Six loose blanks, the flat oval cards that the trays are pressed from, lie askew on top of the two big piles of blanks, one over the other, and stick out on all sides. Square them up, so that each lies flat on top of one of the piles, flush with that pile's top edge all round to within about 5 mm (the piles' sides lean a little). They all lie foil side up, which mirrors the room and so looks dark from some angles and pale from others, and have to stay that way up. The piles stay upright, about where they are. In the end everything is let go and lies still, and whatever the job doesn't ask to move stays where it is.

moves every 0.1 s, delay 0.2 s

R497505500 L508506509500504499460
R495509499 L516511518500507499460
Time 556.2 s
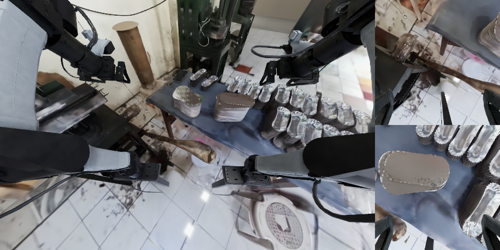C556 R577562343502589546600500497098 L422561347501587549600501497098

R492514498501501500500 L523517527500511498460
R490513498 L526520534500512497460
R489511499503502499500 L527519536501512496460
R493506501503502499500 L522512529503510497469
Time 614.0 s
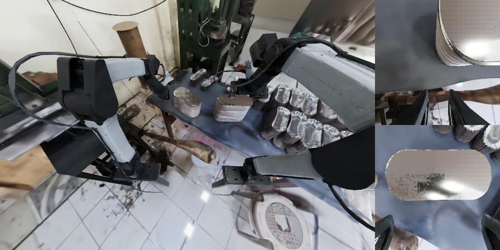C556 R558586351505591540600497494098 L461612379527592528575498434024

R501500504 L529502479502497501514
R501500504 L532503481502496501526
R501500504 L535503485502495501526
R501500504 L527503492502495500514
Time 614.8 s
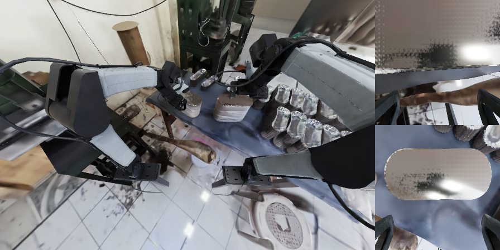C556 R558587351505592539600497494098 L481611365528592529573499432091

L507511511498497503500
L507510510498498503500
L508509511498498503500
L509510512498498503500
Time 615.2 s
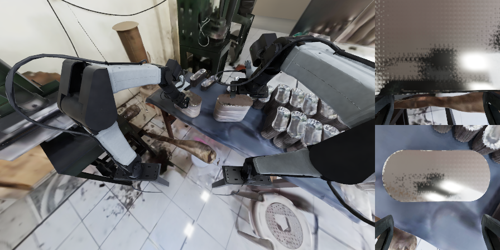C556 R559587352506592539600497494098 L483612369526592529575500434097

L501503499499500500500
L493495489501501497500
L490492484501502496500
L494476489503502496500
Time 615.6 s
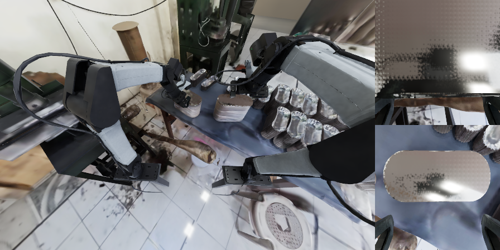C556 R559586352505592539600497494098 L483612369525593527575499434097

L500465501505501496500
L503465504504501497500
L504467506503500498500
L501473507501500500500
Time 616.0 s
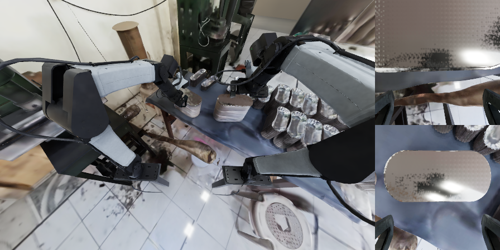C556 R559586352505592539600497494098 L481604366529591530575498434097

L500480508499500502500
L499486509497500502500
L498494509496500503500
L498503507494499504500
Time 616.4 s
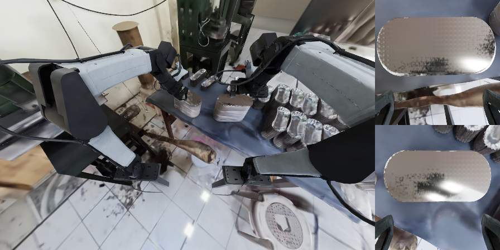C556 R559586352505592539600497494098 L482593368531589534575500433097

L498507506494500504500
L499505506495500504500
L499503508496500504500
L500503509496500504500
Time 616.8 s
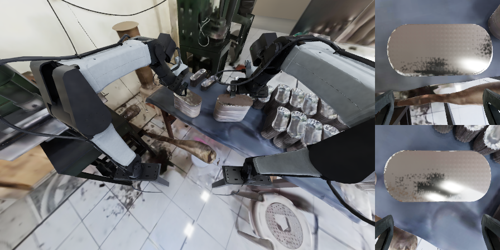C556 R559586352505592539600497494098 L481590370530590532575499434097

L500506508496499503500
L499509506496499503500
L498511504497499503500
L499510505498499502500
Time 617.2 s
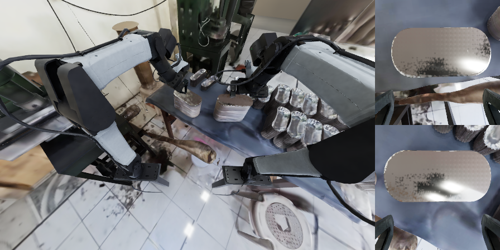C556 R559586352505592539600497494098 L481587371529590531575499433097

L500510506
L500510506
L500510506
L500510506
L500510506
L501510506
L501508506
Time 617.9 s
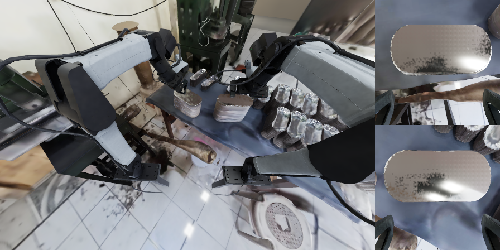C556 R559586352505592539600497494098 L481588370529591530575499434097

L500503505
L500499504
L500498504
L500498504
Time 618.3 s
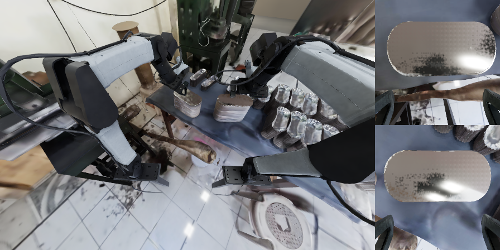C556 R559586352505592539600497494098 L481591371527592528575498434097

L500498504
L500498504
L500498504
L501499503
L501499502
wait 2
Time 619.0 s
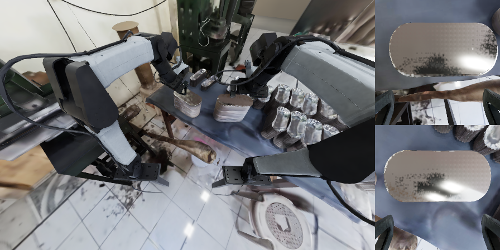C556 R559586352505592539600497494098 L481590372527592529575499434097

hold
L511503511
L521506521502499500500
L530509529503498499500
L524508520
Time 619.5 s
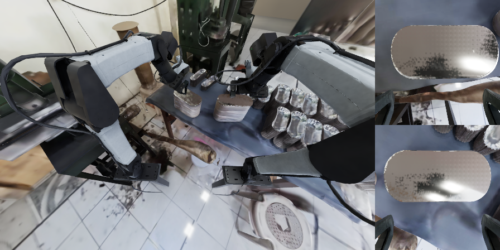C556 R559586352505592539600497494098 L481590374527591530575500434097

L526506519502498498500
L528503522503497498500
L530503525504498497500
L533507525502498498500
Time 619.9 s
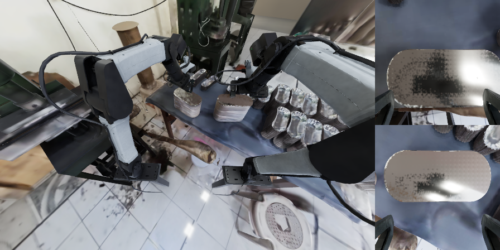C556 R559586352505592539600497494098 L489594382527591532576500435097

L535509523500498499500
L529506519
L527511516499498499500
L525516514498498500500
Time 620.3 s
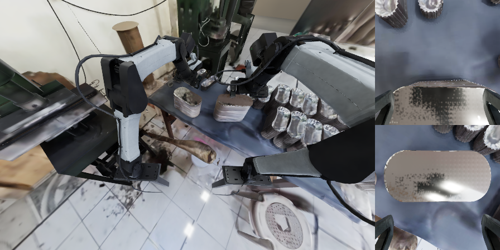C556 R559586352505592539600497494098 L499595392529589537577501436097

L526517516499498499500
L518525509496499502500
L508532498493500505500
L502540493492500506500
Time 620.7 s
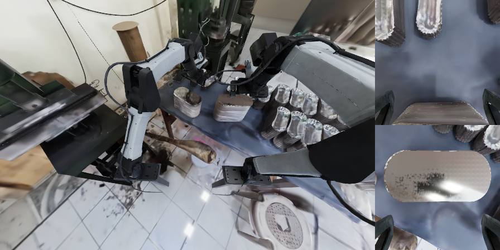C556 R559586352505592539600497494098 L508598400530587539578501437097

L500545492492500506500
L500542493493500505500
L502529494497500503500
L503514496500500500500
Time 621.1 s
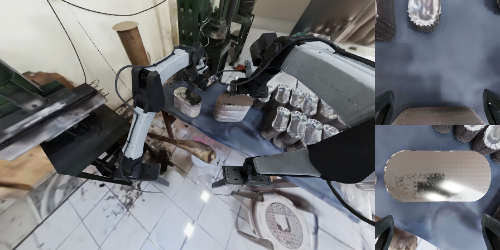C556 R559586352505592539600497494098 L508607400527590534578500437097

L497504494501501498500
L491494493502502497500
L491486492502502496500
L492482491501502496500
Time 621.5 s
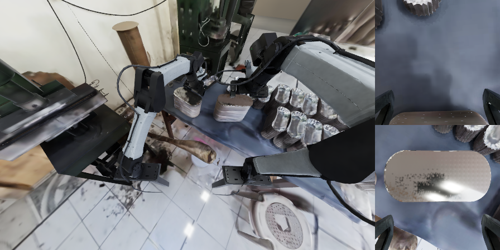C556 R559586352505592539600497494098 L507617399524592531578501437097

L493485493500502496500
L494488492500502497500
L495489490
L493490488
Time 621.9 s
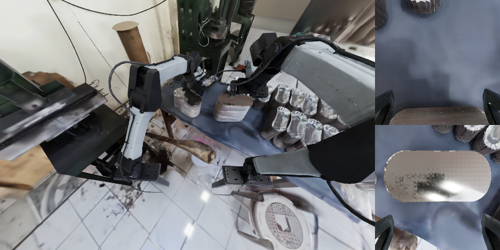C556 R559586352505592539600497494098 L505615398527591532577500437097

L500489494
L508488501497500499500
L508467502497500499500
L507452500498500498500
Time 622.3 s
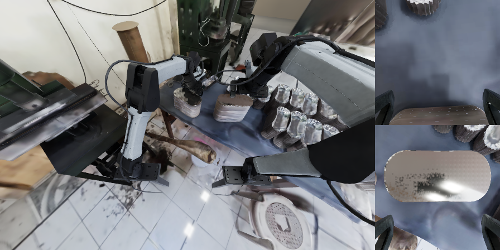C556 R559586352505592539600497494098 L505614398528590533577500436097

L485457475495500501500
L466464455493500503500
L457480446491500504500
L460474452496501501500
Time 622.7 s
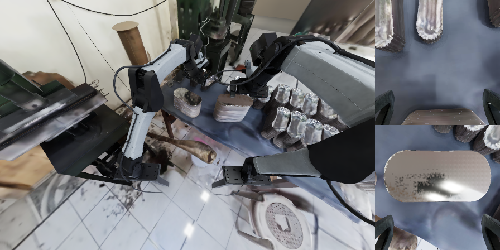C556 R559586352505592539600497494098 L507599401530588537577500436097

L469471463
L481478473501503498500
L487486479501503498500
L489492481500502499500
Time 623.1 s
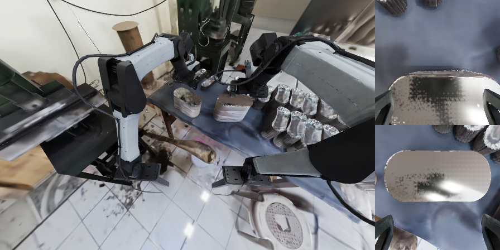C556 R559586352505592539600497494098 L494594387526591532578499438097

L487495479
L488491482499502499500
L490488485
L492488486501502499500
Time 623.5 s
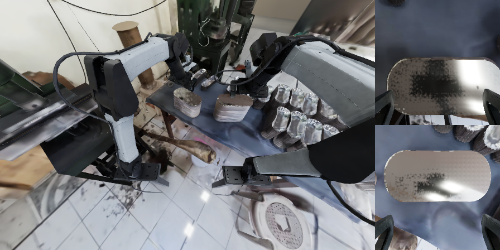C556 R559586352505592539600497494098 L490594382525592530578499437097

L493492484
L493492484
L493492485499501500500
L493492487
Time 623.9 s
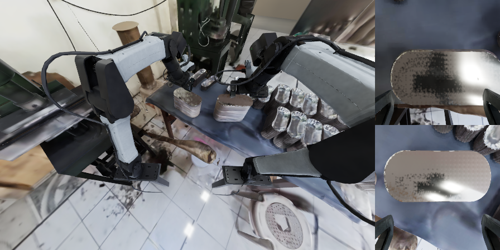C556 R559586352505592539600497494098 L487592380525592530578500437097

L495492489
L495493489
L495493489
L496493489
L496493489
L496493489
L496493489
L496493489
L497494490
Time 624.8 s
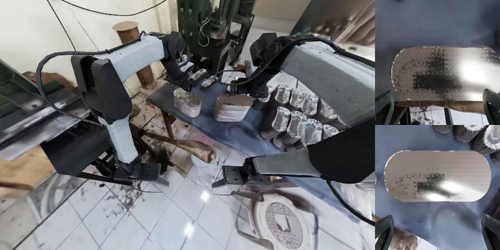C556 R559586352505592539600497494098 L486592379525592530578500437097

L498497493
L500501496
L501504498
L501505498
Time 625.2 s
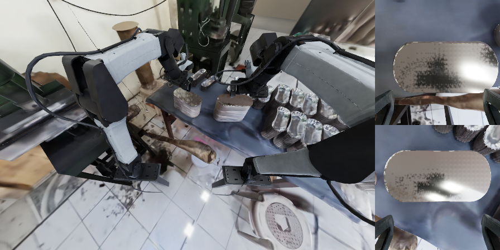C556 R559586352505592539600497494098 L485589377525592531578500437097

L501504499
L501504499
L501503499
L501503499
L501503499
L501503499
L501503499
L501503499
L501503500
L501502500
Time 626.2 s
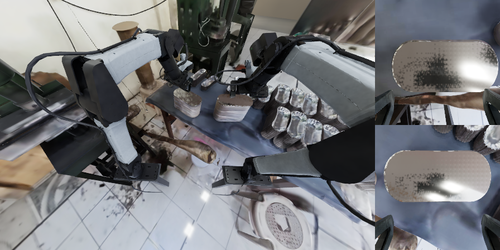C556 R559586352505592539600497494098 L485590376525592530578500437097

L501502500
L500502500
L501502500
hold
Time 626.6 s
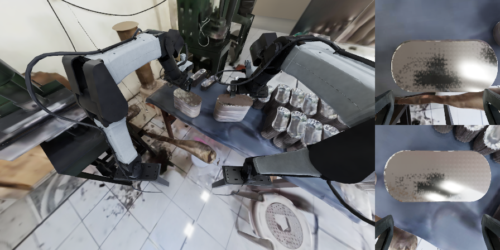C556 R559586352505592539600497494098 L485590376525592530577499437097

hold
hold
hold
hold
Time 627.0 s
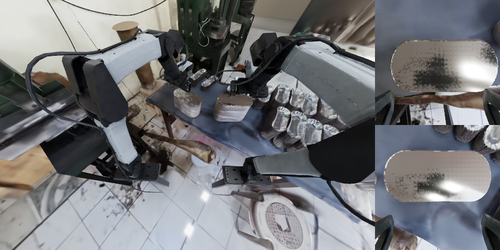C556 R559586352505592539600497494098 L485590376525592530577499437097

hold
hold
hold
hold
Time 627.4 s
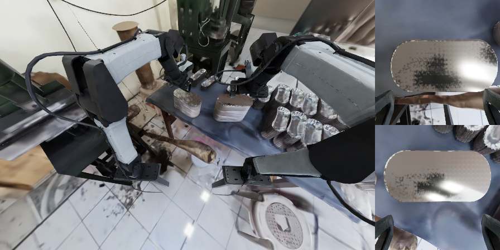C556 R559586352505592539600497494098 L485590376525592530577499437097

done
